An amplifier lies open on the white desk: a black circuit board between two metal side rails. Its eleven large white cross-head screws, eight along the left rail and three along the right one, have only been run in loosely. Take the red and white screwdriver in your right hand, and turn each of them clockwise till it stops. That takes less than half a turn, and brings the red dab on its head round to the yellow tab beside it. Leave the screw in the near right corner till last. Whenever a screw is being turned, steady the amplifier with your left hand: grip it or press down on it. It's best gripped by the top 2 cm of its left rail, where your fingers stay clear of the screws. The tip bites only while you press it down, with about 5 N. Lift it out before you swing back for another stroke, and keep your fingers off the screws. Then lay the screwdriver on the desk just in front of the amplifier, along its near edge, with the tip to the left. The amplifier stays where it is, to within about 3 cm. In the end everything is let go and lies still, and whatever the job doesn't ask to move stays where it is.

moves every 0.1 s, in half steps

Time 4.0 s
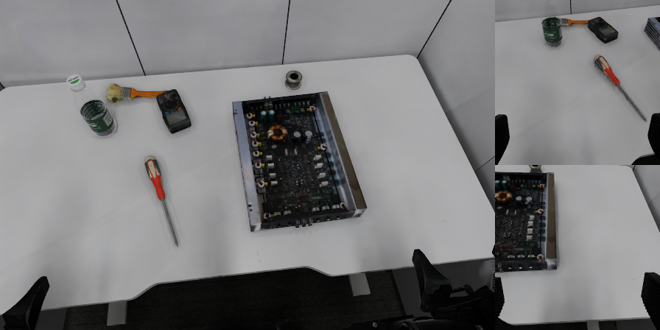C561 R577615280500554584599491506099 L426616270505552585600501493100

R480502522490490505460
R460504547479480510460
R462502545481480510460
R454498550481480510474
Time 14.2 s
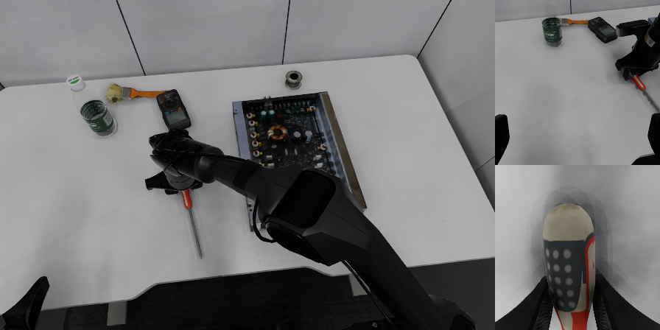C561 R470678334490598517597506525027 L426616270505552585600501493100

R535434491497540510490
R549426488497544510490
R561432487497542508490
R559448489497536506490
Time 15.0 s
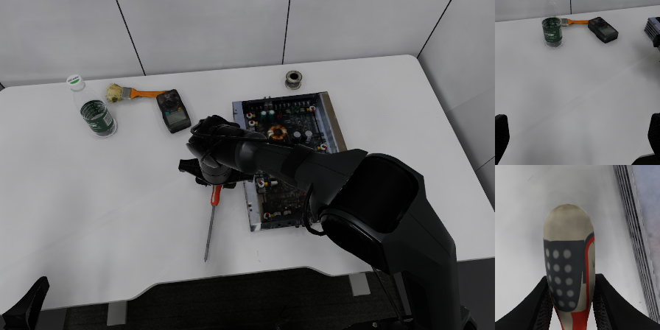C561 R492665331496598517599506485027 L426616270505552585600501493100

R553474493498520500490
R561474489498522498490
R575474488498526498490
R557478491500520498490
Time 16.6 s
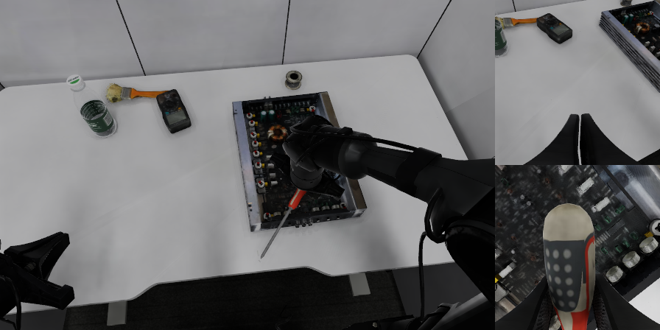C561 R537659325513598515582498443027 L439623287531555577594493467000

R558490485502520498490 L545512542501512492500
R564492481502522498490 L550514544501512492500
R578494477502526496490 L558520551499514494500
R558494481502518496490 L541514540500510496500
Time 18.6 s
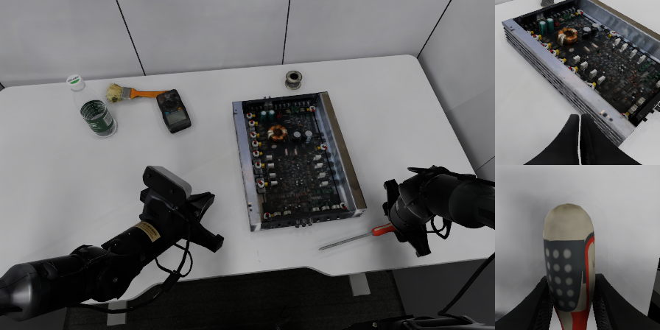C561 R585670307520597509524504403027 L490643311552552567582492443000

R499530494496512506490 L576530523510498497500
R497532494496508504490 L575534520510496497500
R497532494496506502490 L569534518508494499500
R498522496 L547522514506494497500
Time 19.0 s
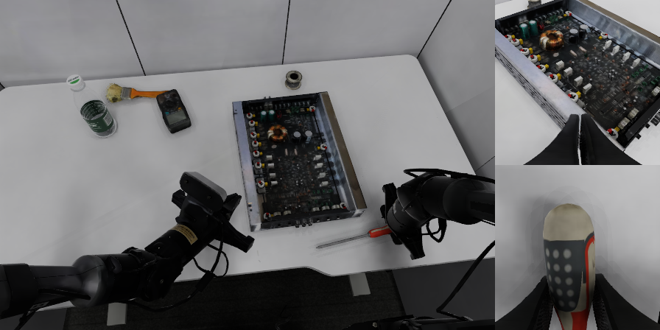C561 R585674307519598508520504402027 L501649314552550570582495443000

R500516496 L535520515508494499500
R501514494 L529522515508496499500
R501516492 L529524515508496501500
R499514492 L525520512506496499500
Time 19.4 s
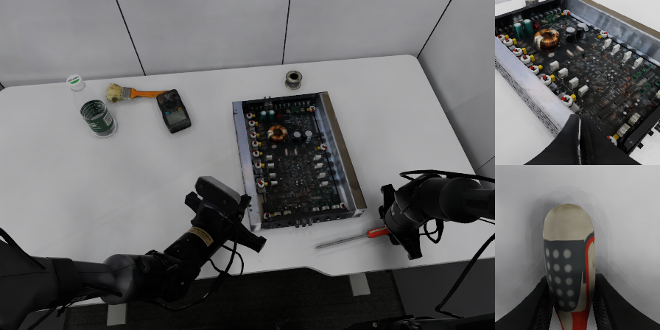C561 R585676307518598509520505402027 L505654315550548572583498444000

R499512494 L521514510506496499500
R501510494 L515512509506496499500
R501508494 L511510509506496499500
R499506492 L511510509504496498500
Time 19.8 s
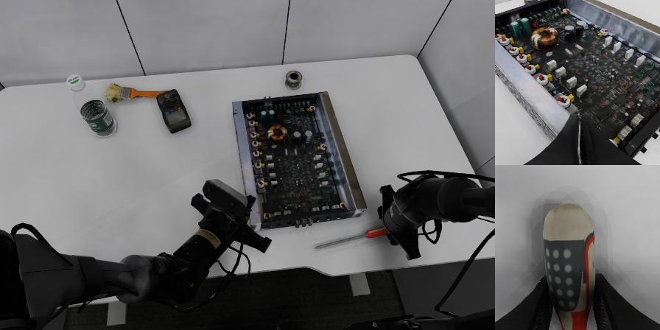C561 R584677307518598509520505402027 L507657316549547573583500445000

R499506492 L511510509504496498500
R501508492 L511510509
R501506492 L507506507
R499504494 L505500506
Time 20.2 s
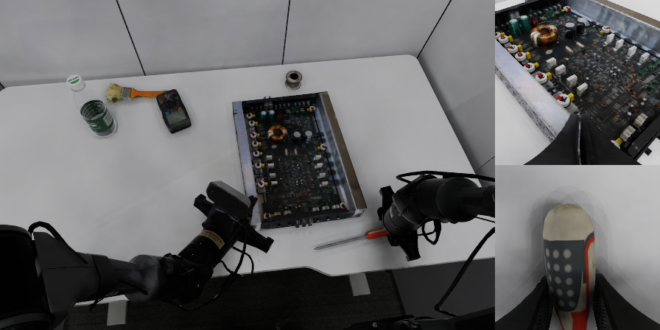C561 R585678307518598508520505402027 L508659317548547574584501445000

R498502496 L506496504
R498502496 L506496504
R498502496 L504496504
R500502496 L504496504
L504496502
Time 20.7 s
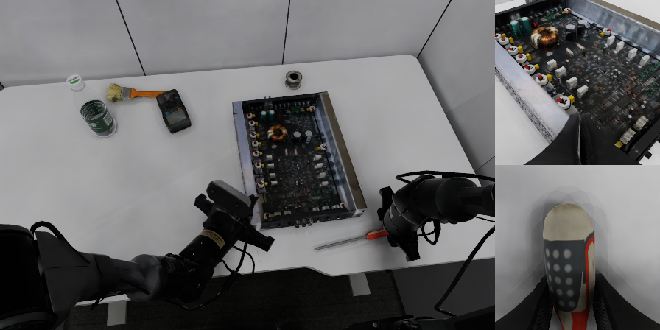C561 R585678306519598508520504402027 L508659317548546575584501446000

hold
hold
hold
hold
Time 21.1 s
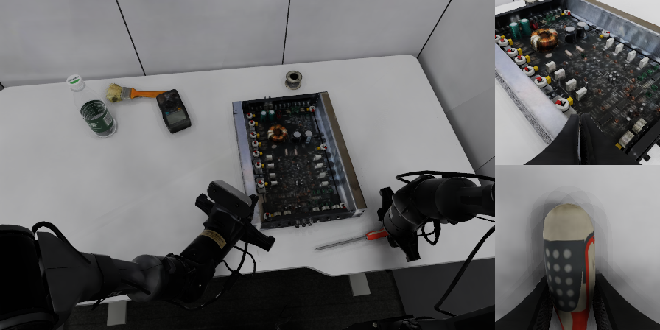C561 R585678306519598507519504402027 L509659317548545575584500446000

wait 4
R500502500
R500502500500500500524
R500500500500500500524
R500500502500500500519
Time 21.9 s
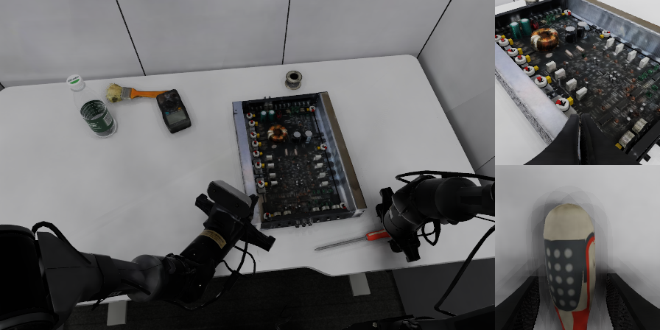C561 R585678306519598507519503402048 L509659317548545575584500446000

hold
hold
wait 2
R500492500499500508500
R500482500499500516500
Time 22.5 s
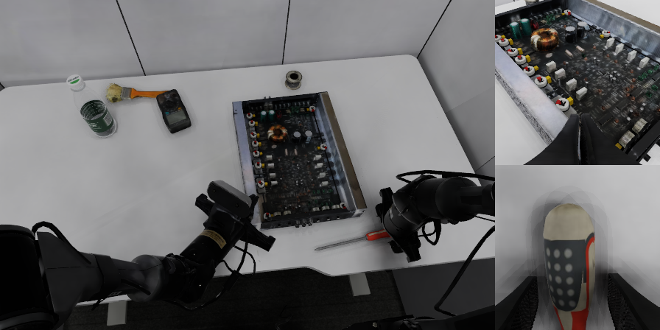C561 R585678306517598506520502402049 L509659317548545575584500446000

R500470502495500530500
R501460506496502542500
R503458508496502550500
R503460508496502552500
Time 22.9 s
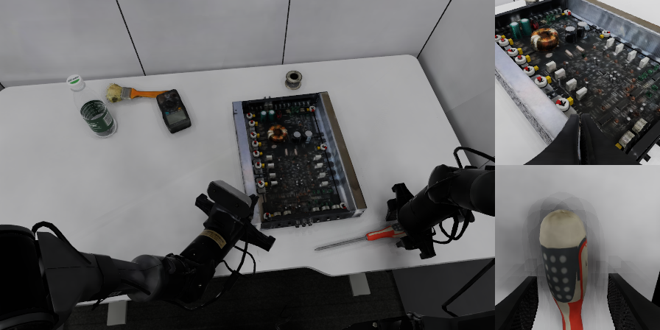C561 R586674305495600500517501402049 L509659317548545575584500446000

R505462508498502552500
R509464509498502552500
R513470507496502552500
R515472507494502552500
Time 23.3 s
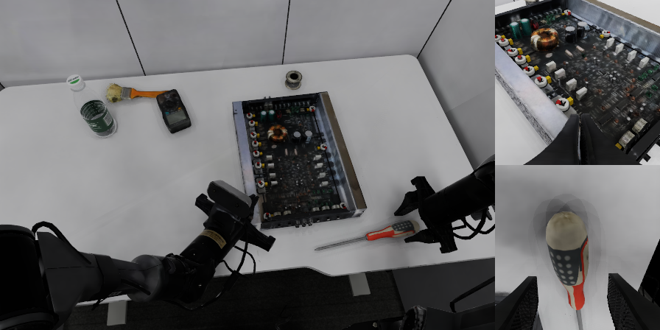C561 R588669306468595497515502401049 L509659317548545575584500446000

R518474506494502552500
R520474506496502552500
R512482505499502536500
R503488506500502518500
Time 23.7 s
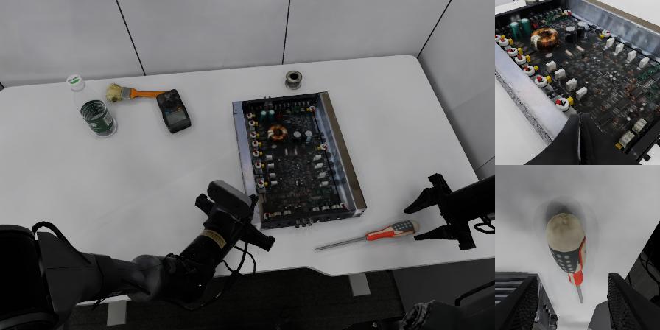C561 R591666306446584493514501401049 L509659317548545575584500446000

R499492506503502506500
R501494506
R501496506
R501496506
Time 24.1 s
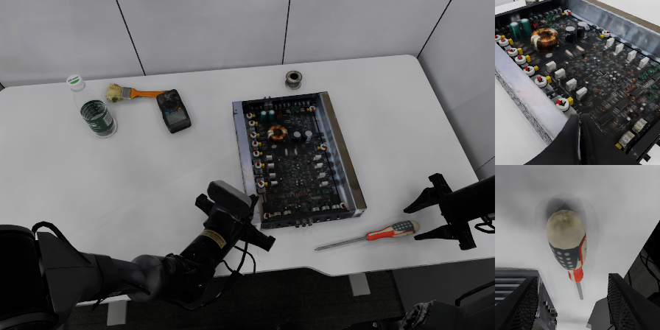C561 R591666306445583493514502401049 L509659317548545575584500446000

R501496506
R502496504
R502498502
hold
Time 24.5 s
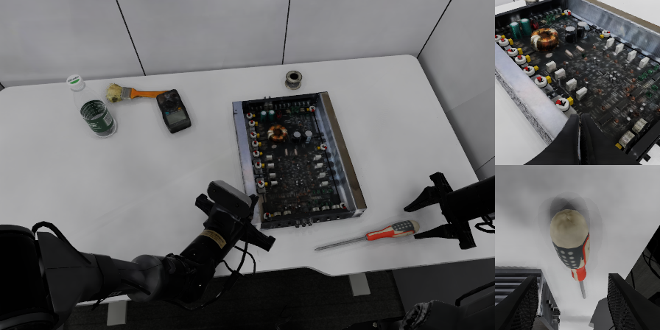C561 R591666307444583495514503401049 L509659317548545575584500446000

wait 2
R496512504 L500512500
R491526507 L500524500
R486540505 L500528500
R480550500 L500526500
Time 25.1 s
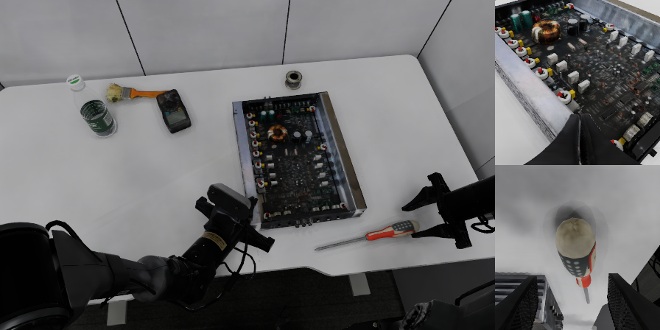C561 R590669308444583496513504401049 L508662318547546575585500447000

R476548496 L498528496500502504500
R476544494 L493536491496502506500
R480534494 L489540487493502509500
R484528495 L485540485491502509500
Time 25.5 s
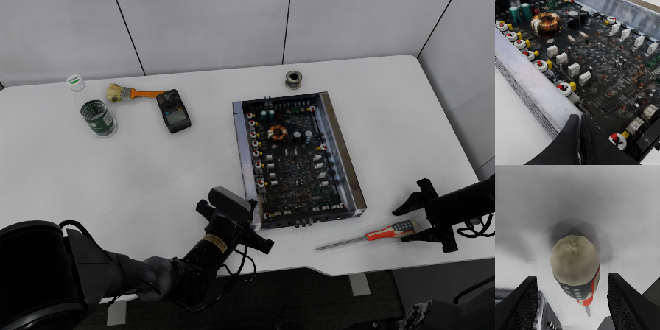C561 R588674308444583496512504401049 L508665317547546575585501447000

R488520495 L483546483489502513500
R488516495 L482550480487502513500
R490514495 L480554478487502515500
R491512493 L478558476485504515500
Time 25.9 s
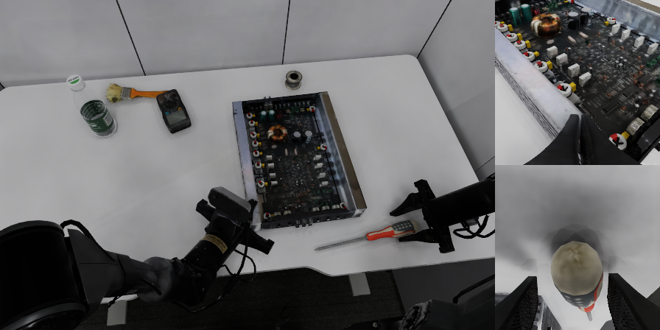C561 R587676308444583497512504401049 L508665318547546576585501447000

R491510493 L476562474483504517500
R491510493 L474568472482504519500
R491510493 L470572471480502518500
R493510493 L470572471480502518500
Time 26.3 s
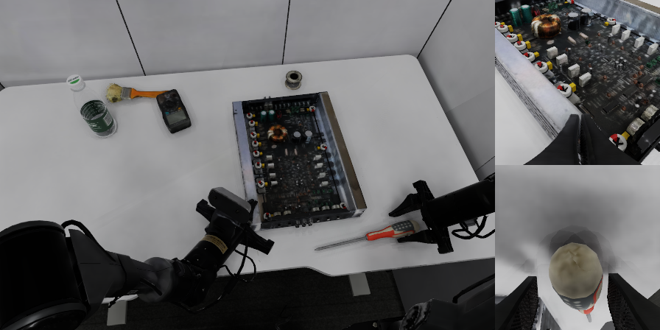C561 R587676308444583496513504401049 L508665318547545576585501447000

R494508496 L472570472480504518500
R496504498 L472570472480504518500
R498502498498500502460 L472570472480502518500
R498502498498500502460 L472570474480502518500
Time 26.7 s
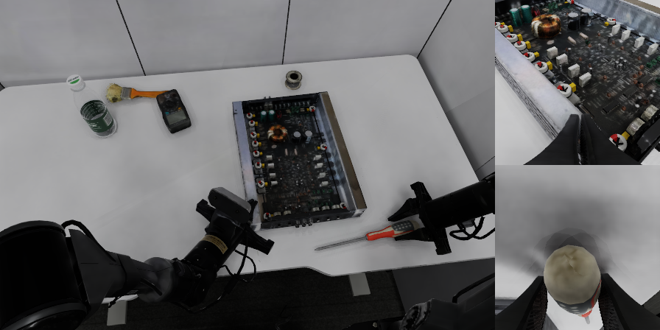C561 R586677307444583495513503401032 L508665318547545576585501447000

R500500500500500500465 L472570472480502518500
R500500500500500500472 L474568472480504518500
R500500500500500500472 L472570472480504518500
R500500500500500500472 L472570472480504518500
L472568472480502518500
L472568474480502518500
L472570472480502518500
L474568472480504518500
L472568472480504518500
L472570472480504518500
L472570472480502518500
L472570474480502518500
R500490500506494501490 L470574471478502518500
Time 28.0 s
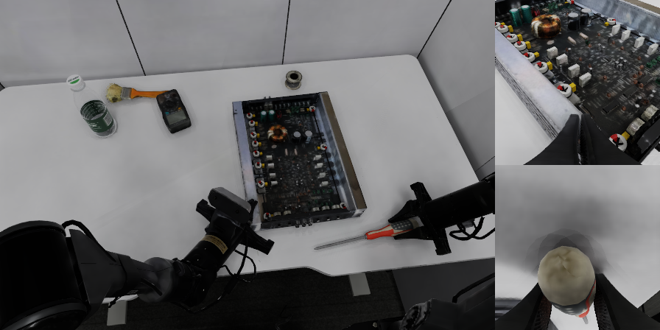C561 R586677307444583495513503401028 L508665318547545576585501447000

R500478502512490501490 L471578469478504520500
R496460504524480502490 L469582467476504522500
R491444507532472503490 L467586465476504522500
R485434511538466503490 L465592465474502524500
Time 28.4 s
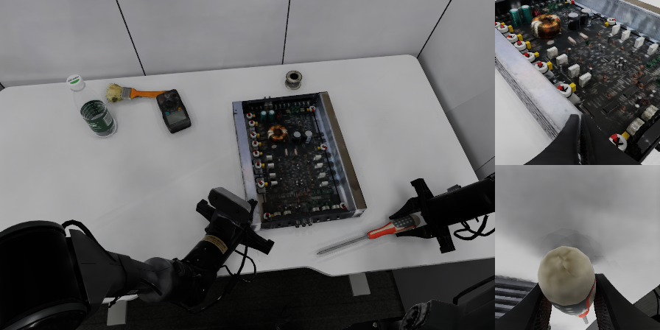C561 R585672308445583499525515404028 L508665318547545576585501447000

R481432514538466503490 L463596463474504524500
R475434516538466501490 L463594463474504524500
R470436518538466501490 L463594463474504524500
R462438519540464501490 L463594463472504526500
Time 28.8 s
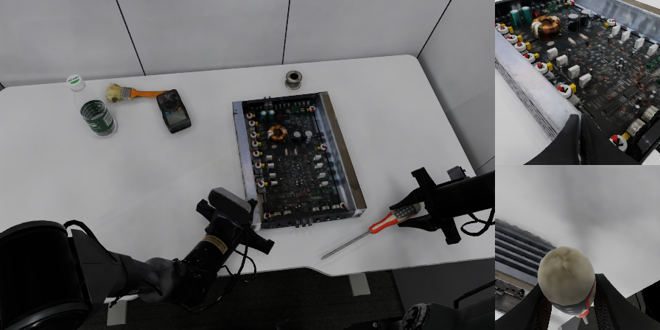C561 R582663311444583506541534415028 L508665318547545576585501447000

R460440521540464501490 L463594463472502524500
R456440522540462501490 L463594461472504524500
R456440522540462499490 L463594461472504526500
R452440522540462499490 L463594463472504526500
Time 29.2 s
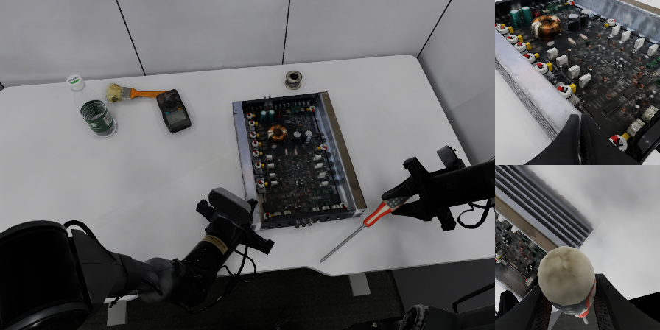C561 R576655315443581511557549434028 L508665318547545576585501447000

R452438522540464499490 L463594461472504526500
R450438522540464501490 L463594461472504524500
R448438520540462501490 L463594461472504524500
R448438520540462499490 L463594461472504524500
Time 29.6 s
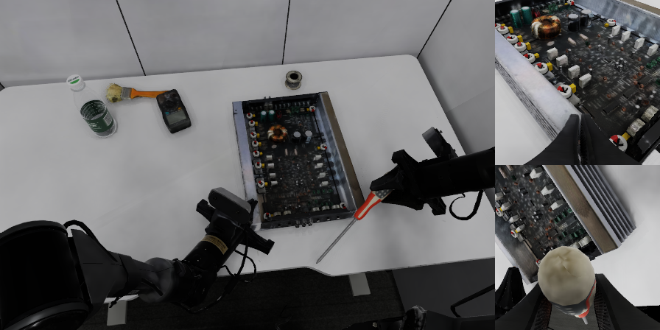C561 R568648318440578515568560458028 L508665318547545576585501447000

R448438520540462499490 L463594461472504524500
R448438520542462500490 L463594461472504526500
R446436517542462502490 L463594461472504526500
R445436513542462502490 L463594461472504526500
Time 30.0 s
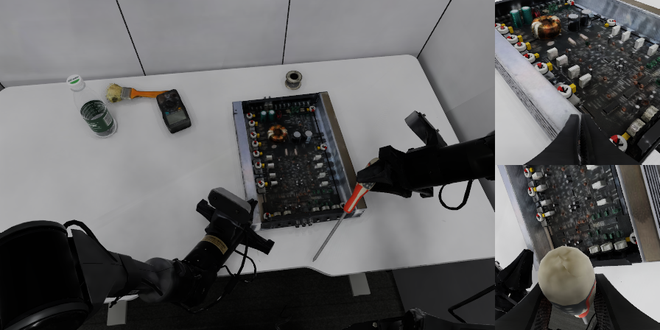C561 R559641320436575517574566485028 L508665318547545576585501447000

R445436511542460502490 L463594461472504524500
R445438509542460502490 L463594461472504524500
R445438507542460502490 L463594461472504526500
R445440505542462502490 L463594461472504526500
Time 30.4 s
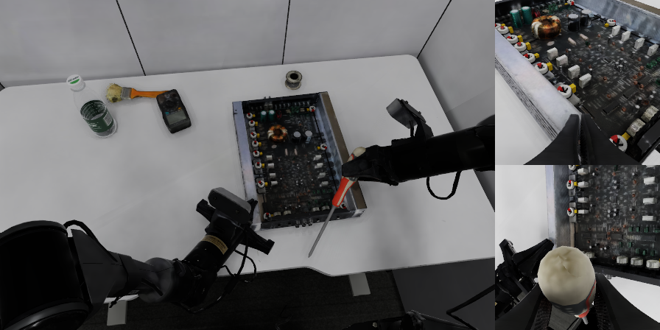C561 R550634321432572517574566514028 L508665318547545576585501447000

R446440503542462502490 L463594463472504526500
R448440502542460502490 L463594463472504524500
R448442500542460502490 L463594461472504524500
R450444498542460502490 L465594461472504526500
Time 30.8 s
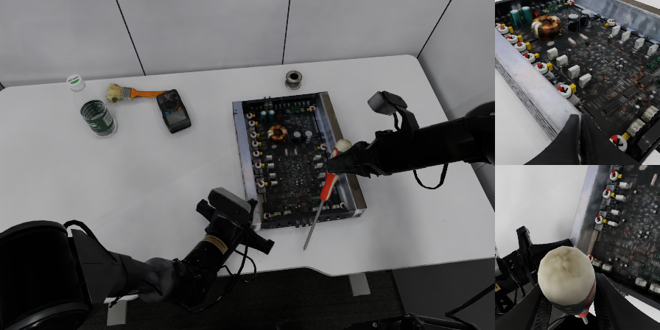C561 R542628321429568516567561541028 L508665318547545576585501447000

R450446498542460502490 L463594461472504526500
R450448496542460502490 L463594461472504526500
R450448494542460502490 L463594461472504524500
R452452494542462502490 L463594461472504524500
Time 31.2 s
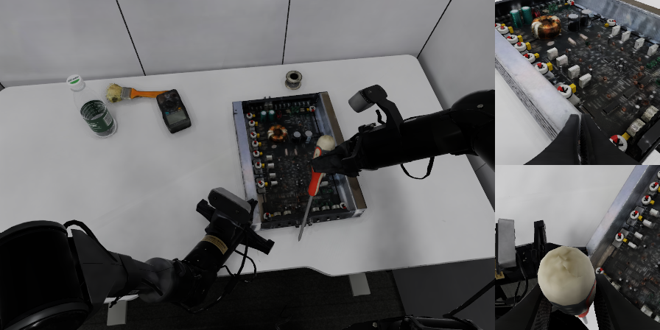C561 R534623320426566512556551566028 L508665318547545576585501447000

R452454494544462502490 L463594461472504524500
R454456494544462504490 L463594461472504526500
R454458496544462504490 L463594463472504526500
R454460498546462502490 L463594463472504526500
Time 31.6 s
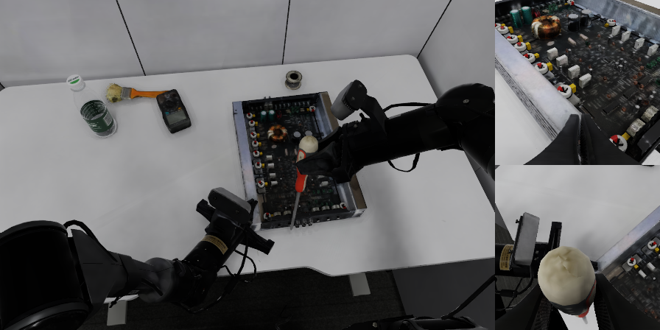C561 R527620318423563508539536585028 L508665318547545576585501447000

R456466500542466502490 L463594461472504524500
R470472503532476503490 L465594461472504524500
R473478506528482502490 L465594461472504526500
R475480508526484502490 L463594461472504526500
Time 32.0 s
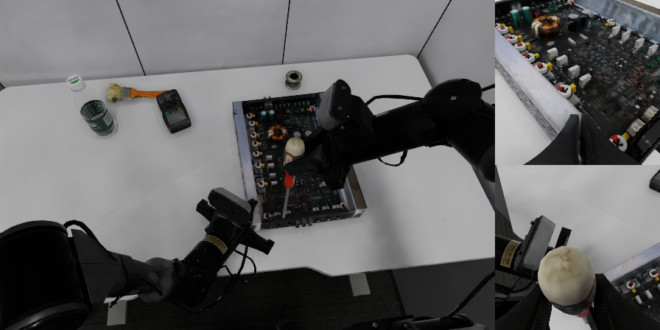C561 R522618316422562506525522594028 L508665318547545576585501447000

R475482508524484502490 L463594461472504526500
R477482508522486504490 L463594461472504524500
R483482509518490504490 L463594461472504524500
R483482509518490504490 L463594461472504524500
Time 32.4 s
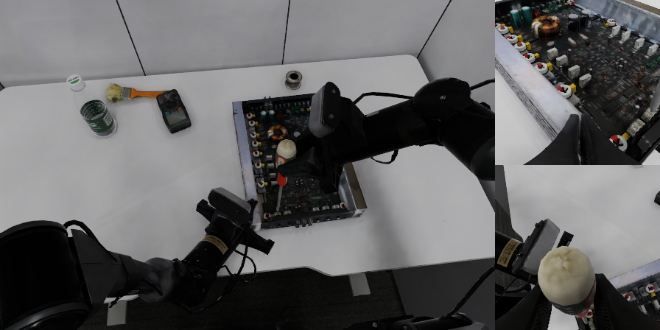C561 R519617316421562505517514598028 L508665318547545576585501447000

R481482506518490504490 L463594463472504526500
R481482506518490504490 L463594463472504526500
R487482509514494503490 L463594461472504526500
R491482509510498503490 L465594461472504524500
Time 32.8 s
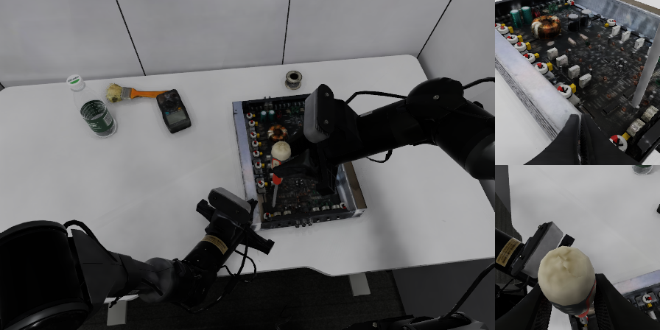C561 R517617315421561504511509599028 L508665318547545576585501447000

R495484510508500503490 L465594461472504524500
R495484510506502503490 L463594461472504526500
R495484510506502503490 L463594461472504526500
R497484510506502503490 L463594461472504526500
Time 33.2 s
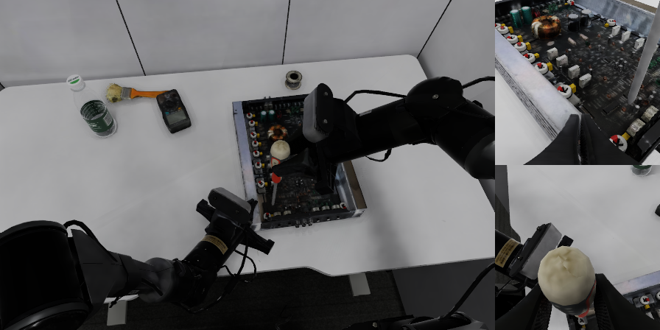C561 R517617316421561504511508599028 L508665318547545576585501447000

R497486508 L463594461472504524500
R498490504 L463594461472504524500
R500492502 L463594463472504526500
R500496500 L463594463472504526500
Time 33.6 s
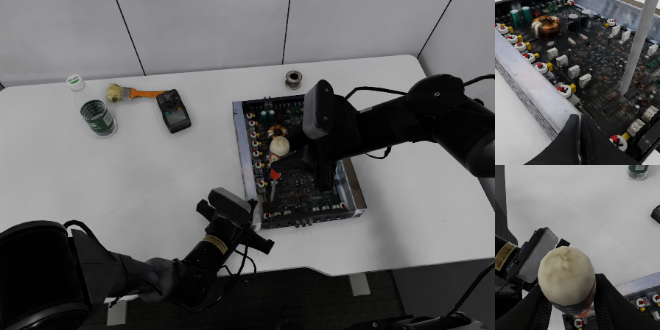C561 R516616317421561506512506599028 L508665318547545576585501447000

L463594461472504526500
L463594461472504524500
L465594461472504524500
R497514494 L463594461472504526500
R495528492500498500490 L463594461472504526500
R495530490 L463594461472504526500
R497532490 L463594461472504524500
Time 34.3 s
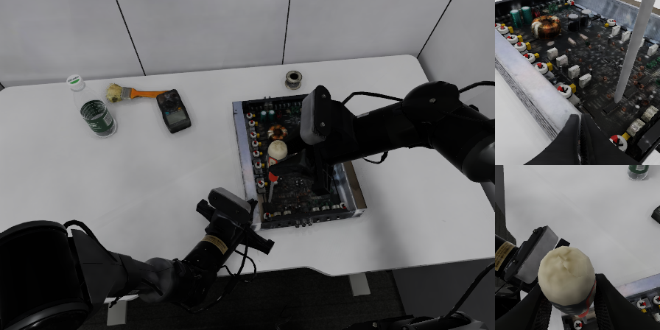C561 R516618316420560506512505599028 L508665318547545576585501447000

R497532490 L463594463472504524500
R497532490 L463594463472504526500
R497532490 L463594461472504526500
R497528492 L463594461472504526500
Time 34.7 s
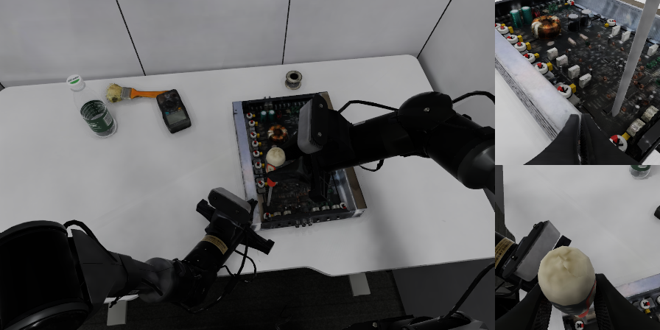C561 R515621315420560507512505599028 L508665318547545576585501447000

R497526492 L465594461472504524500
R497528492496496500490 L463594461472504524500
R499530490 L463594461472504524500
R499526492 L463594461472504526500
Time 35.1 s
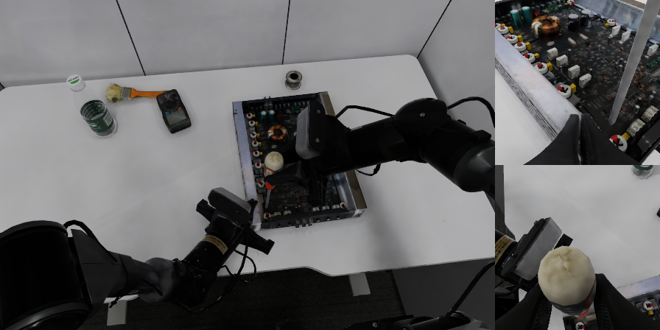C561 R515623315420560506511504599028 L508665318547545576585501447000

R501520494 L463594461472504526500
R501516494 L463594461472504526500
R501516494 L463594461472504524500
R501516494 L463594463472504524500
R501516494 L463594463472504526500
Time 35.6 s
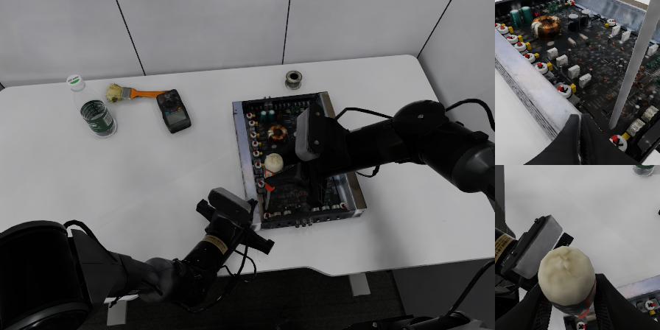C561 R515624314420560506511505599028 L508665318547545576585501447000

R500512496 L463594461472504526500
R500508496 L463594461472504526500
R500504498 L465594461472504524500
L463594461472504524500
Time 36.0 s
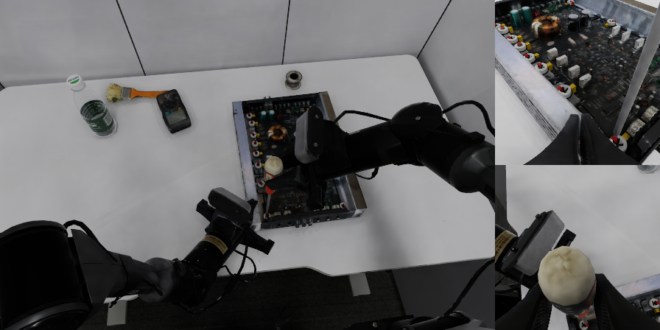C561 R515625314420560505510506599028 L508665318547545576585501447000

L463594461472504526500
L463594461472504526500
L463594461472504526500
R500508500498500500490 L463594461472504524500
R500518502494500499490 L463594461472504524500
R502522500492500497490 L463594463472504526500
R504524500492500495490 L463594463472504526500
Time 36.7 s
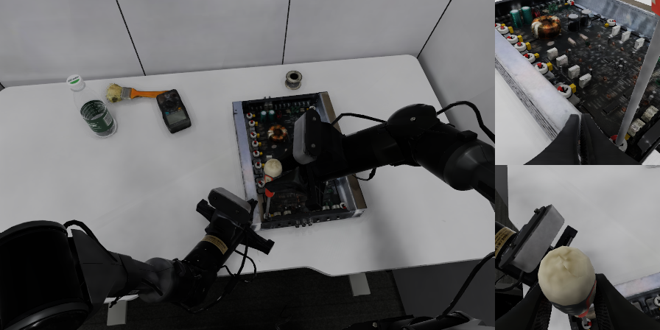C561 R515628314421561503510509599028 L508665318547545576585501447000

R510528497495500494490 L463594461472504526500
R515538493493500489490 L465594461472504524500
R503536492493516485490 L465594461472504524500
R493534493492530479490 L463594461472504526500
